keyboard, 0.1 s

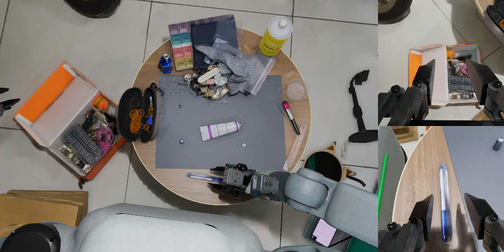R 68 1023 22, -69 71 12, 17 0 99, 38. L -431 805 212, 34 83 45, 75 4 -66, 36. Camera 1064, 0 99 17, 100 0 0

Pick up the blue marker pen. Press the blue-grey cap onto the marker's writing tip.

R> x1 L> d13 f6 w7 e3 j1 x1
